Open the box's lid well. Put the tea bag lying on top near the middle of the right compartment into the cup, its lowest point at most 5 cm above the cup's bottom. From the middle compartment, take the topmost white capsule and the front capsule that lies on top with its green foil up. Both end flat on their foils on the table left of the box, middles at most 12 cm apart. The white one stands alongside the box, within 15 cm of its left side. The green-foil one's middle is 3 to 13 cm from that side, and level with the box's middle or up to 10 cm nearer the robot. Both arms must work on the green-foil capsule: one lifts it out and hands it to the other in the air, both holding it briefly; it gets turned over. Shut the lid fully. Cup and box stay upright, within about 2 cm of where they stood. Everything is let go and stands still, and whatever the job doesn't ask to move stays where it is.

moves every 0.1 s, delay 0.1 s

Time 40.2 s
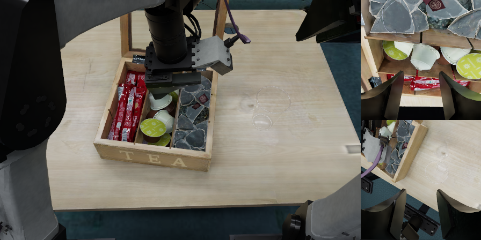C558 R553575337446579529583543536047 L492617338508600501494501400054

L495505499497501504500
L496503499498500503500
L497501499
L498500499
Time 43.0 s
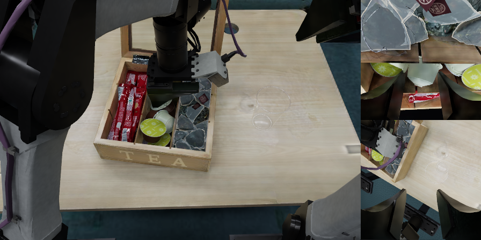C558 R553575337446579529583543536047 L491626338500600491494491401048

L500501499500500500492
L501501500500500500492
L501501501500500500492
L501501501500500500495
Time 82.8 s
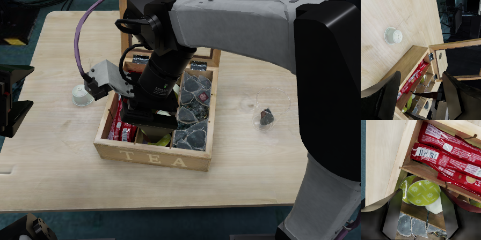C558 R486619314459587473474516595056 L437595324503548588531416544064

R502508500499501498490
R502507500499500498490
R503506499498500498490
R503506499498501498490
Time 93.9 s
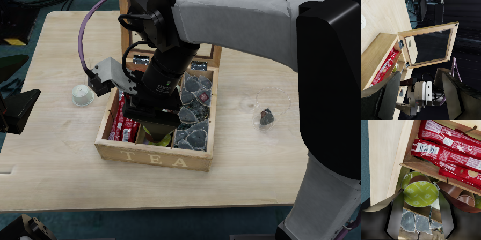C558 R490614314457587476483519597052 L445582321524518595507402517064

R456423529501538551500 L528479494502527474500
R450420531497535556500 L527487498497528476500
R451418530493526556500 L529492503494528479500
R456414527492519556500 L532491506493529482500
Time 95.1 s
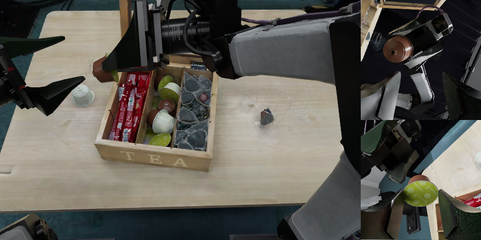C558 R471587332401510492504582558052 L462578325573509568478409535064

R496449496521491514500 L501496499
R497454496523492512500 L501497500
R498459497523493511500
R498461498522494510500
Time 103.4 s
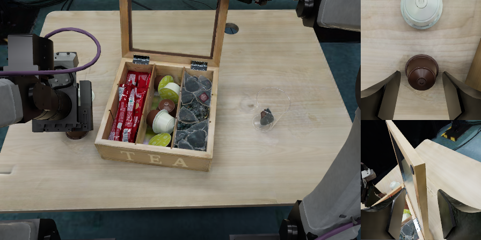C558 R523580377411510545545544578044 L445636326499588547600501500064

R494476465528498479491 L493469498514497505500
R492479456532497476494 L492462485511500505505
R491483452534495474500 L491464471503502504505
R490488447536494472500 L488467455490503502512
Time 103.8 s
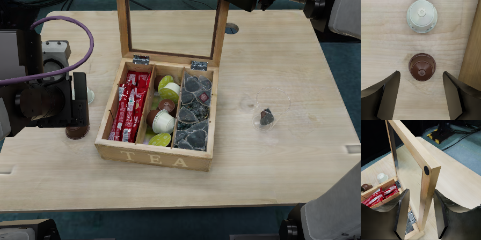C558 R522575365415516550552512585036 L445624325498581559600503499068

R490493445537493471500 L485465447480503500510
R489501441537492469500 L479451464483500498516
R489506440536490469500 L475443478488498497510
R491514442534490469500 L484463484491498498506
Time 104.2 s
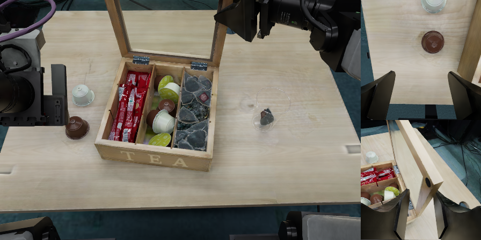C558 R518575346417522551544468584036 L437607317497586551600503501086

R493520445531489470500 L495487485492501498500
R494529449528490472500 L505505484492502498500
R494534451525490474500 L504506489494501499500
R495535458524491476500 L502504494497500499500
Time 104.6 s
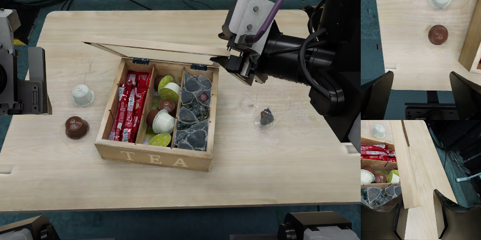C558 R515585327419530549522437575036 L435603314499588547600501501086

R496534463523491477500 L500502496
R497532471521491479500 L500502497
R498531476519491481500 L500501498
R499530483516493483500
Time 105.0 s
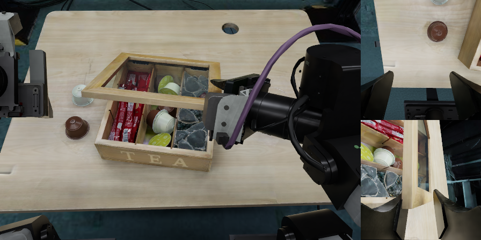C558 R514598316421538549501422563036 L436604313499589545600501500086

R499528486515495484500
R500523489512496486500
R501518491510497487500
R502512492508497490500
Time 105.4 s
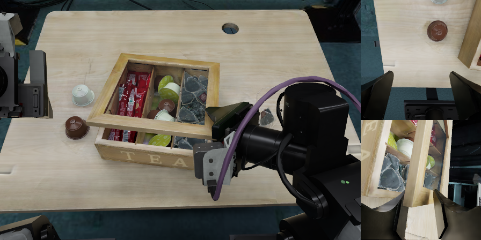C558 R514609310425545549486418555036 L436604313499589545600501500086

R501510491507496491500
R503508491506497493500
R504506491505497494500
R505502490503496497500
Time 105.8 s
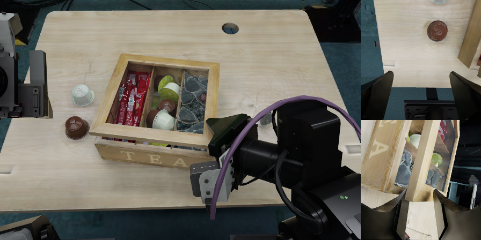C558 R516614308429550549478417552036 L436604313499589545600501500086

R504499488502495499500
R504496487501494501500
R502493484501493503500
R503487487502494504500
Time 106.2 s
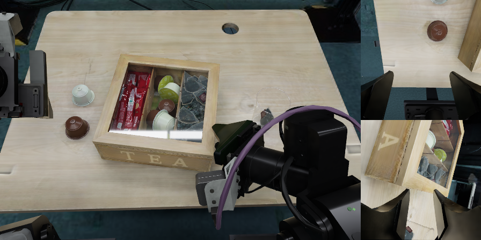C558 R519615306430551550477418552036 L436604313499589545600501500086

R505479490504495505500
R511471504502500505516
R514463516500504504516
R515460523498506503528
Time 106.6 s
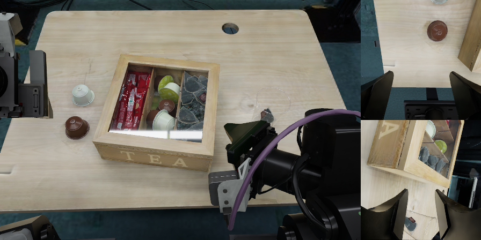C558 R526611308433550555482418554051 L436604313499589545600501500086

R515462526496506503518
R516462527498507503528
R516461528498507503518
R508469518500503503511
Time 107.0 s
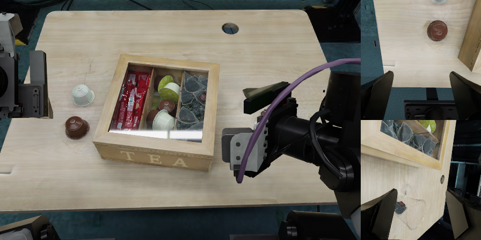C558 R532603317440554559489422561085 L436604313499589545600501500086

R502478509501500503500
R498486501502499503500
R496487500502498503500
R496487500502498503500
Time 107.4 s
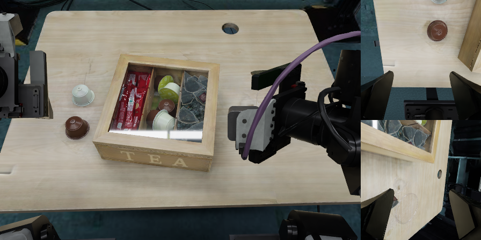C558 R534601319441555559490422562086 L436604313499589545600501500086

R496487500502498503500
R496488500502498503500
R497490500502498502500
R498495499
R498498499
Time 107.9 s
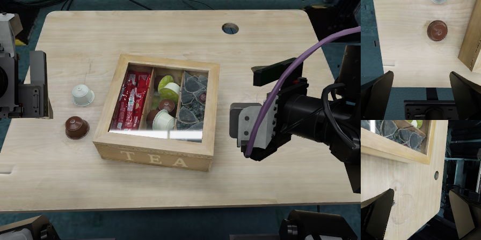C558 R533598319439552559491421561086 L436604313499589545600501500086

hold
hold
hold
hold
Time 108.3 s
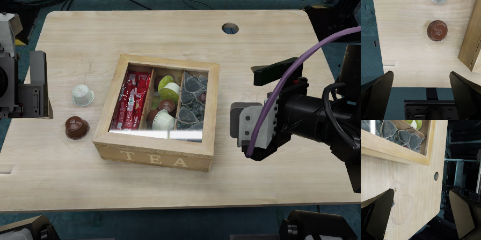C558 R533598319439552559491421561086 L436604313499589545600501500086

hold
hold
hold
hold
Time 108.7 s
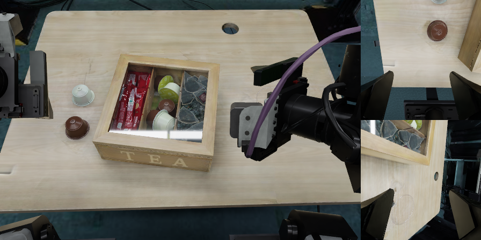C558 R533598319439552559491421561086 L436604313499589545600501500086

hold
hold
hold
hold
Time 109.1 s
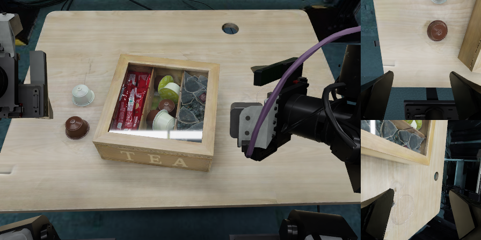C558 R533598319439552559491421561086 L436604313499589545600501500086

hold
hold
hold
hold
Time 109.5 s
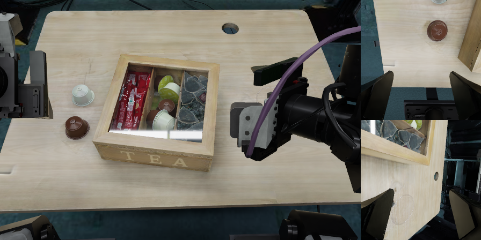C558 R533598319439552559491421561086 L436604313499589545600501500086

done
